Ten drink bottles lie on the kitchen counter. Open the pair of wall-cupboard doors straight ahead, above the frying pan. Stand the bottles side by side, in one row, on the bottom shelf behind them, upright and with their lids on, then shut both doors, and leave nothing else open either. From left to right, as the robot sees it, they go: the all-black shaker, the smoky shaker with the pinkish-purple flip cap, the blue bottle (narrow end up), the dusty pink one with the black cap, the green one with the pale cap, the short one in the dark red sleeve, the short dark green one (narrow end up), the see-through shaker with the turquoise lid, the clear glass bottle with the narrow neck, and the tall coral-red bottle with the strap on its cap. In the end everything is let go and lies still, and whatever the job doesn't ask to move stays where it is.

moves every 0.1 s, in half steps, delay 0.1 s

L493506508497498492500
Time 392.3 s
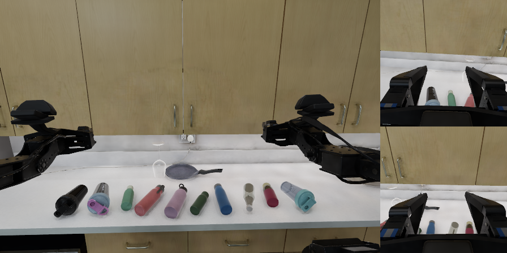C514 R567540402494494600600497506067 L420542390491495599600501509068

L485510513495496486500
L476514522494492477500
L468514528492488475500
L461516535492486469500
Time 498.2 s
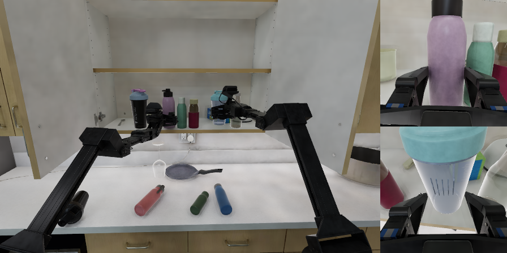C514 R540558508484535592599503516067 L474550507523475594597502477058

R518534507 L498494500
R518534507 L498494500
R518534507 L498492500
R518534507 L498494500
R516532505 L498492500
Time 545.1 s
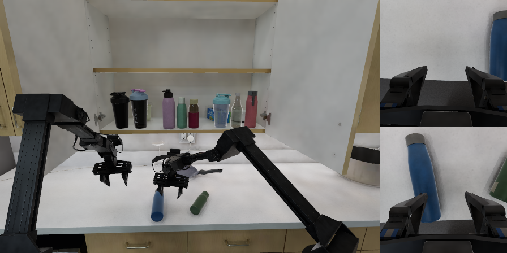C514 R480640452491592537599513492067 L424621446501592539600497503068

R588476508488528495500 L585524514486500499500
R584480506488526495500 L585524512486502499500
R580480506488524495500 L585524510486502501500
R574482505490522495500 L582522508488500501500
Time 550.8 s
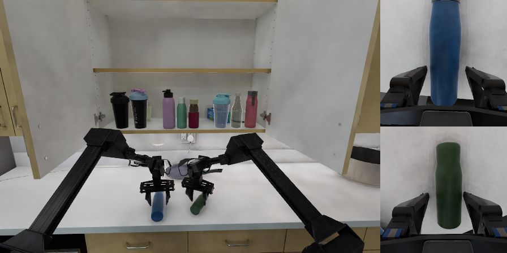C514 R512655458510597521590501457061 L465651453499598518600499508068

R504510498 L496510496
R502504500 L498504498
hold
hold
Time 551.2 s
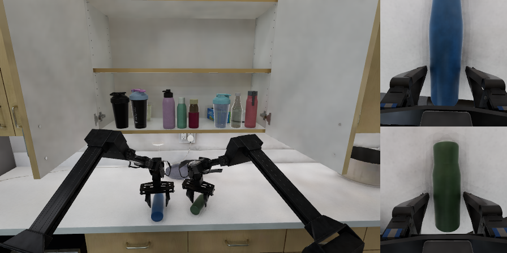C514 R512656458510597521590500457061 L465652452499598518600500508068

hold
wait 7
R500500500502500500466 L498500498498500500466
R498498500502500500466 L498500498498500500466
R500500498500500500479 L500500500500500500479
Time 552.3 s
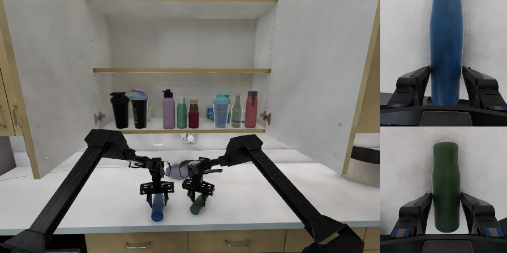C514 R512656459510597521590500457047 L465652452499598518600500508052

R498500498500500500480 L500500502500500500483
R500500498500500500481 L500500500500500500484
R500500498500500500481 L500500500500500500484
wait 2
R498482498 L500486500
R500466498 L500472500
R498440504502498502490 L498448504502500500490
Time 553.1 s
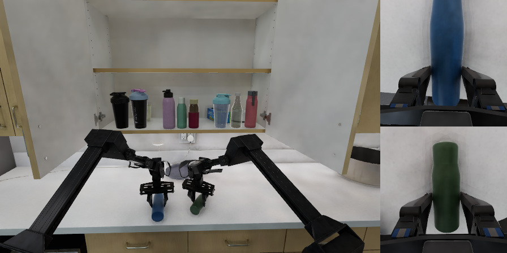C514 R513656458510597520590499457047 L465652452499599517600500508052

R497414512506496504490 L499426508506502498490
R498384530517490509490 L501398518516506495490
R503368540525484514490 L502382524525508494490
R512366549533478518490 L500372532535508491490
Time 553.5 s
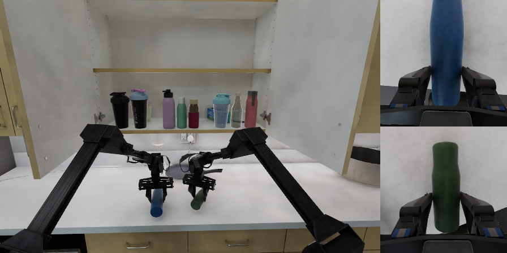C514 R513644459506597525593504462047 L464641452500598521600498506052

R516368551537476519490 L498372532539510489490
R518376549539478519490 L496374532543510489490
R515382545541478517490 L496378532547510491490
R513388539545478515490 L496386528547510491490
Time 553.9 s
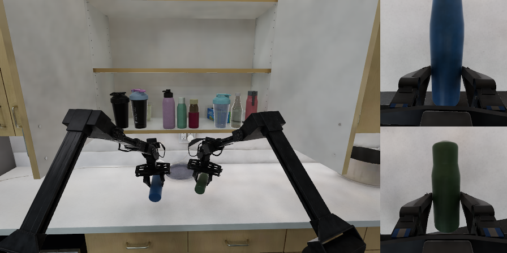C514 R516627466491590543596519479047 L463623457507591542600492499052

R513388537547478514490 L496386528547512491490
R511388535547480512490 L496390528547510491490
R514390533547484512490 L494390526547508493490
R516390533549486510490 L494392526547506493490
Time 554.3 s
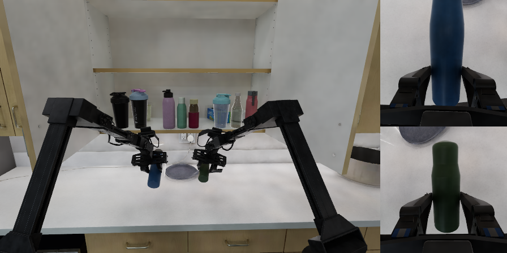C514 R518615469480578559596527497047 L462609460513579560599490492052

R514390531552488508490 L496394526548506496490
R514392529552492504490 L496394528548506496490
R512390527552496504490 L494394530548506496490
R512392529552498502490 L493396534548504496490
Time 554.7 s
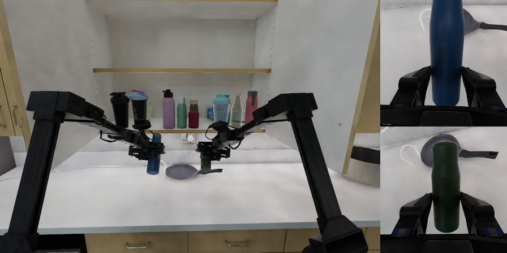C514 R520599474472556578595528514047 L460593465518557580598490485052

R512394529552498498490 L491396537548502498490
R512392533552502498490 L491396541548500498490
R513392535552506498490 L491396541546498495490
R511392535552508498490 L491392545548498496490
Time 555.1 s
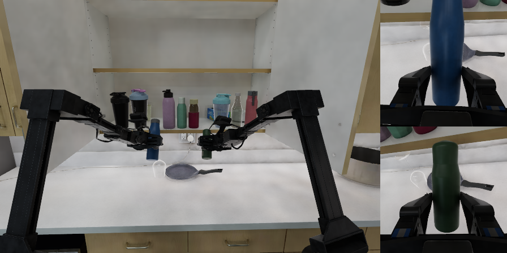C514 R521586478472536589595521522047 L459581471519538591598494482052

R510392533552510498490 L490392547550498498490
R505396534550510496490 L492398548548498498490
R501400534550512496490 L493416544542496499490
R495414534544512497490 L493426538538496499490
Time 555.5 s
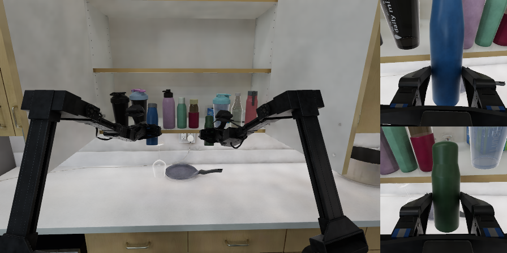C514 R524568484479506598597510521047 L457563479517509598598498483052

R492430531538510497490 L496432532536496499490
R490440527532510498490 L494440528532496498490
R492448525530510498490 L494446524528498500490
R490458523526508498490 L497454518524498500490
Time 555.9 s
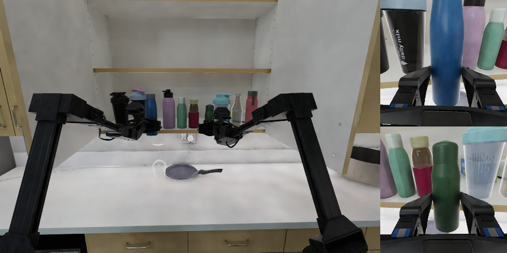C514 R524558489485487598599503516047 L456554484515491598599500485052

R493462520522506500490 L495458516520498499490
R491476513514504499490 L499470510514498499490
R489482507508502501490 L502480504508500499490
R490490505 L502488502
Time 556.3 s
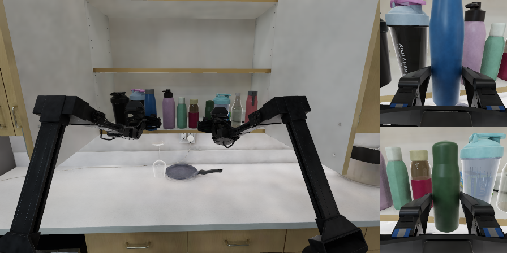C514 R524555491488480597599501513047 L455550485514484598599501486052

R490492505 L502488502
R490494503 L502488502
R488494503 L502490502
R492494503 L502492500
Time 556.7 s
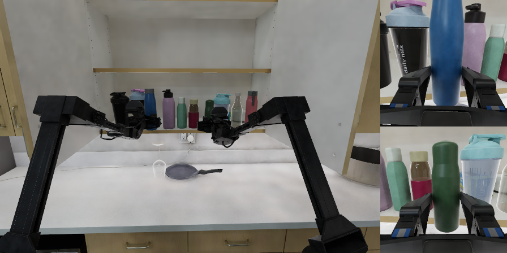C514 R524554491488479597599501513047 L455549485514483598599501486051

R494496502 L502496500
L504498500
hold
hold
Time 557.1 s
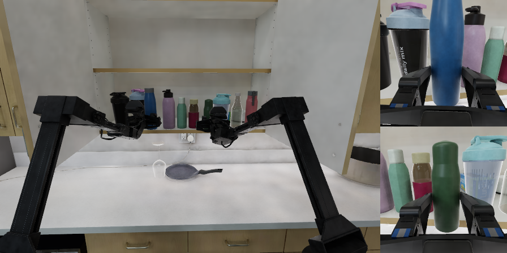C514 R523554491488478597599502513047 L455549485514483597599501486051

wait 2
R502500522 L504502522
R503498542 L507502545
R506498561498500500490 L508504561
R511500567 L505502565
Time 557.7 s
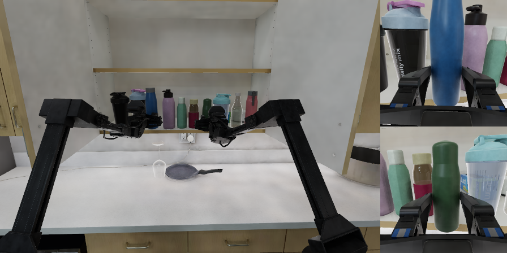C514 R520553497486478597599502514047 L456549492514482597599501486051

R517498547 L501502544
R519500542 L499498538
R515498541 L497496538
R514498533 L496496530
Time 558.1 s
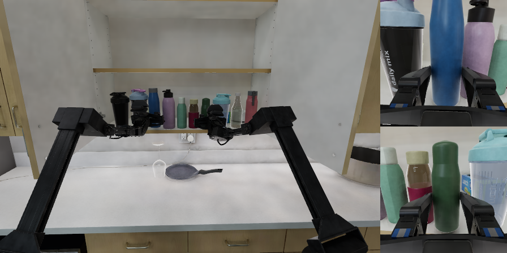C514 R521554504486478597599502514047 L457550499515483597599501485051

R514498529 L496496526
R516498529 L496496526
R516498525 L496496522
R518500521 L495500518
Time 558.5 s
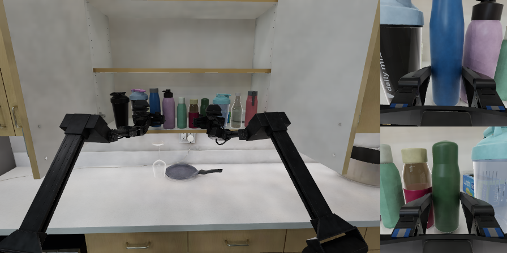C514 R520555509486479597599502515047 L457551504515483597599501485051

R519502517 L495502514
R519502517 L497502512
R517498513 L495500510
R517504509 L496500506
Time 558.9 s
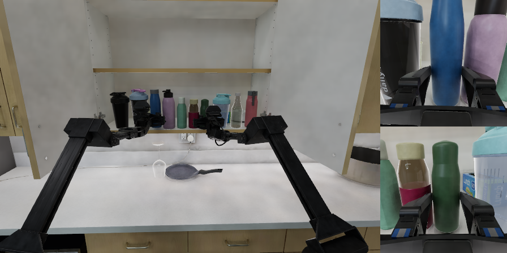C514 R520556512486479597599502514047 L457552507515483597599501485051

R516506507 L494504504
R518502505 L496502502
R518502505 L494498502
R518500503 L496498500
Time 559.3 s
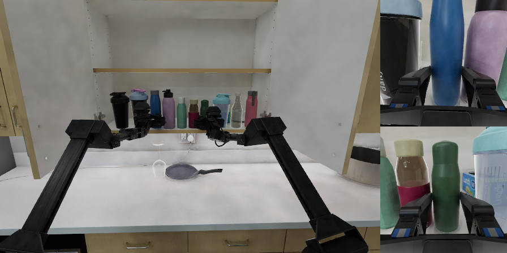C514 R520557512486478597599501514047 L457553507515482597599501485051

R518500503 L496500500
R516498503 L496498500
R516498503 L496500500
R516500503 L496498500
R512500503
R504500500
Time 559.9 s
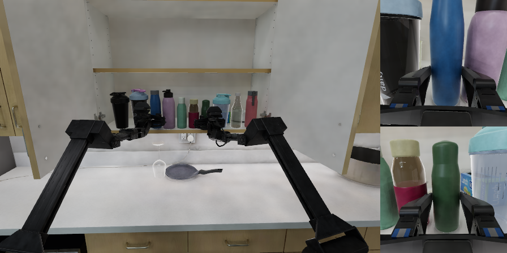C514 R522557512487478597599502513047 L457553507515482597599501485051

hold
hold
L500496498
hold
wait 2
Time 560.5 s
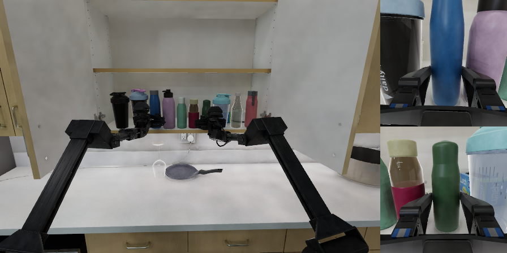C514 R522557513488478597599502513047 L457553507514482597599501486051

hold
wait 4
R500500500498500500514 L502498500502500502514
R500500500498500500507 L500498500502500502507
hold
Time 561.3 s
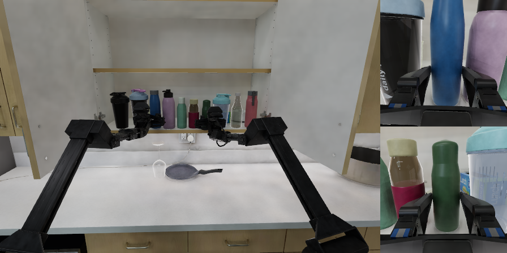C514 R522558513487480597599502513055 L457553507514482597599501486060

R502492500
R500490500
R502490500
R502490500
R498492500
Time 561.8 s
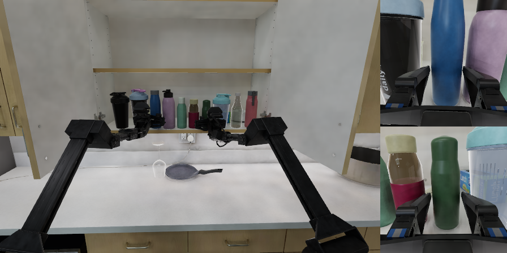C514 R522558513487480597599502513054 L457553507515482597599501486058

R500490500
R501490488 L499500492
R504490476 L497498482
R505494456 L494494467
R504498444 L493480455
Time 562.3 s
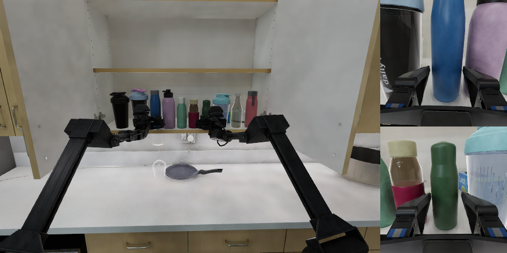C514 R523557510488479597599501513054 L456555505515483597599502486058

R505504430 L492476443
R508512420 L491480435
R505514430 L494482443
R517528439 L490484439
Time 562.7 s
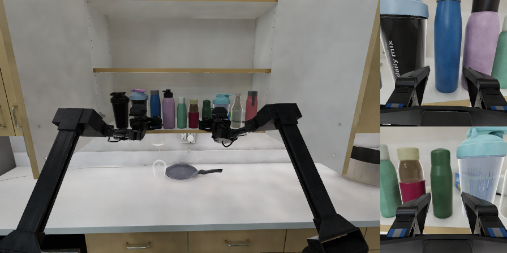C514 R527555497489478597599502512054 L455553495514482597599502486058

R530544444496498502500 L485488433
R542552443496498504500 L483486427500504500500
R539542461 L484490447
R549546466494500502500 L482492447
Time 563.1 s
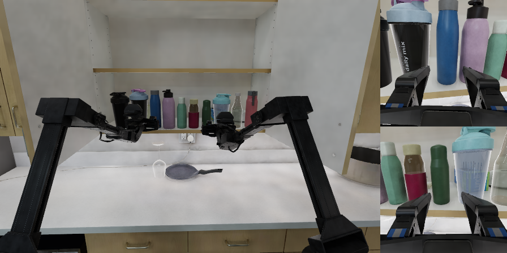C514 R530559489487478597599503514054 L453552485515482597599502485058

R553554464494500504500 L481498436500504500500
R561562460494500504500 L479496426
R550552472494502502500 L482498447502504500500
R550556472494500502500 L484500447
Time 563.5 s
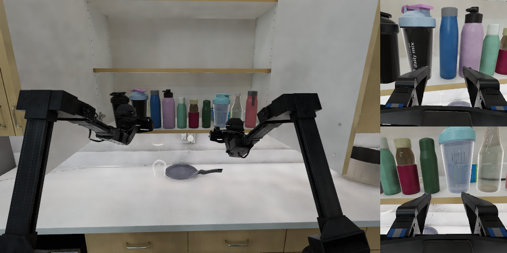C514 R540565482488479597599505514054 L449549474518480596598503483058

R553560468494500504500 L481504436500506500500
R563568463492500505500 L477502428500506500500
R552556472492500503500 L482504447
R552558472492500503500 L484506447498504500500
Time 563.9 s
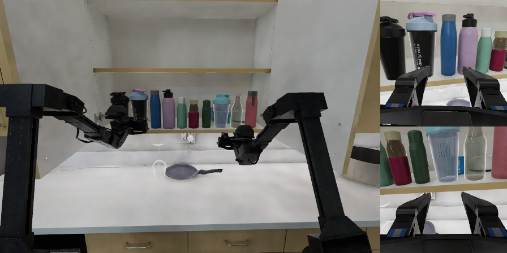C514 R549572477488481597599508514054 L445548463520479596598504480058

R555562468492500505500 L484510439498506500500
R563568465492500505500 L479508428498506500500
R552560472492500503500 L482510447
R552566472490500503500 L482510447498504500500
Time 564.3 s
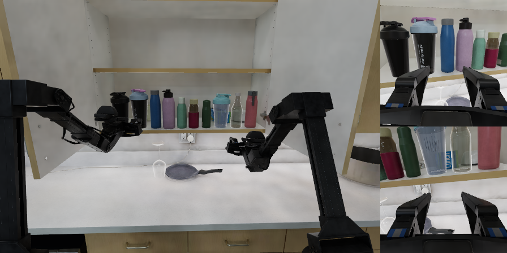C514 R557576472488481597598511514054 L442547452524478595597504477058

R553576466488500505500 L484516439498506500500
R565584461487500507500 L479512430
R552580470486500505500 L482514451498504500500
R551584468486500505500 L484516449
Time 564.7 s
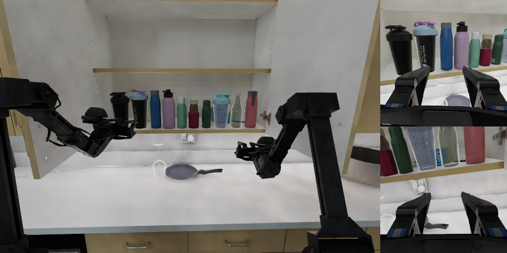C514 R565580468488481597598513515054 L440546443526476594596505474058

R551588464485500507500 L482520441498504498500
R563594457483500507500 L479518430498504498500
R555582466485502507500 L484518449
R553582464485502507500 L484520449496502500500
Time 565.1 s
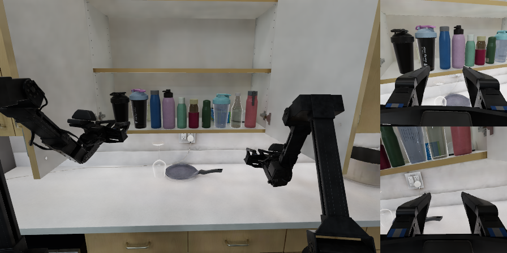C514 R574586464488483598598516515054 L437545432529474592596506472058

R553584458485500509500 L484522441496504498500
R562590452483500509500 L479520432
R551578462485502509500 L484522451
R551576458485502509500 L484522451496502498500
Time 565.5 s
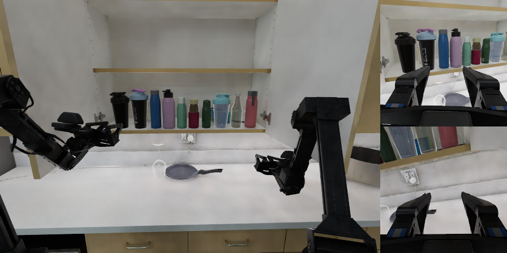C514 R585593458489485598597519513054 L434544420530472591595507470058

R550578454485500511500 L484524443
R562580446485500511500 L477522434496502496500
R551572456485502509500 L481522453
R552566454485502511500 L482524451496500496500
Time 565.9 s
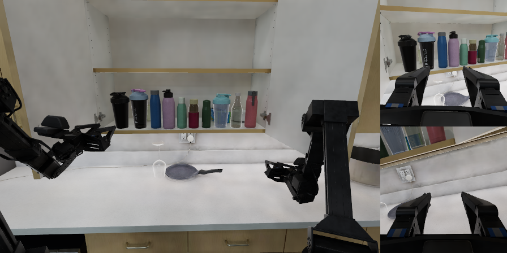C514 R595598452490487599597522513054 L431543409532470590595507469058

R552566450487500513500 L482524445
R564566443487500513500 L477522434496498496500
R552560452487502511500 L479524454496498496500
R554548450489502511500 L481524460496498494500
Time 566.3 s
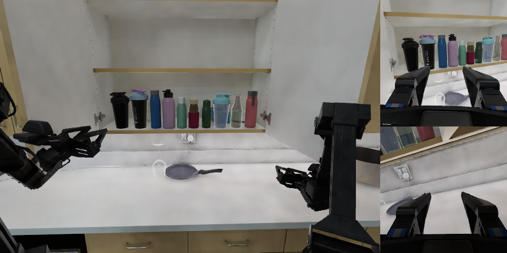C514 R605601446490488599596525513054 L428543399531468589595509470058

R550542448491500511500 L477522458494496494500
R566536443493500514500 L471520452494494494500
R560532450493504512500 L476522466494496494500
R553522456495500510500 L476520472495496492500
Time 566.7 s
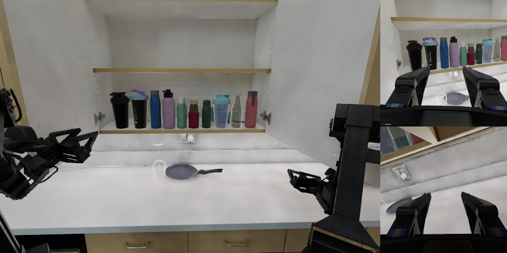C514 R615602439490488599595528513054 L424543390530466589596509472058

R547510461495496508500 L474518474495496492500
R559496458497496508500 L466516469495492492500
R551498466498500506500 L473516480495494492500
R546488469500498504500 L471516482495494490500
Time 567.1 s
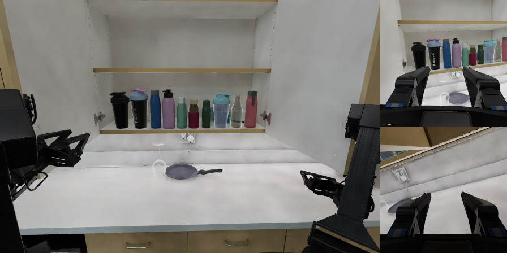C514 R622600435488488599594530515054 L421542385528465590596510474058

R546478469500496502500 L469516480495494490500
R555468464500496502500 L462514475495492490500
R546478469 L469514484495494490500
R540476469498498502500 L469512486493494489500
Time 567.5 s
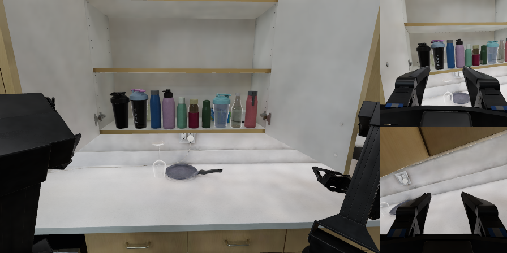C514 R632592430485486598594529518054 L417541380524465590597510478058

R536468469498496502500 L467510484493492489500
R547458465498496500500 L459506481495490490500
R538472471 L465508487497492490500
R530470470498498500500 L463506487495494490500
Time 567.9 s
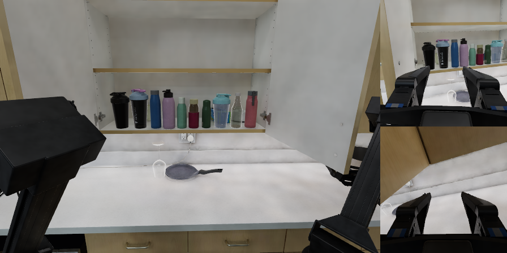C514 R637584426482486597594527522054 L414541377521466592598509481058

R526460470498496498500 L459500485495494490500
R533446464498496496500 L449496480495490490500
R526464472 L459498487497492490500
R520462471498498500500 L449494488495494492500
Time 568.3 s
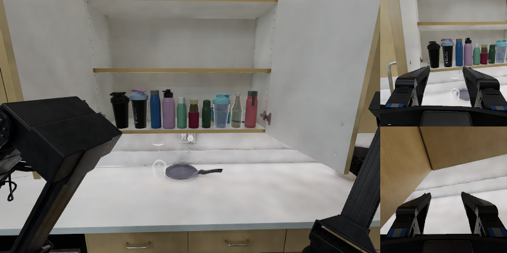C514 R642573421478486597594522524054 L409539373516468593599507485058

R514454471496498500500 L437488487491494491500
R518440467496498496500 L421484484489492491500
R518460473 L437492489493492491500
R514460473496500498500 L432492495491496491500
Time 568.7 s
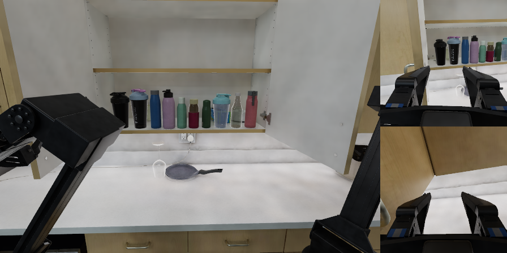C514 R643564417476488596595519526054 L402536371514472595599508487058

R508452471496498498500 L424488498489498491500
R508440467496498496500 L410482499487498491500
R510458475 L428490501491498491500
R506460476496500498500 L429490509491500491500
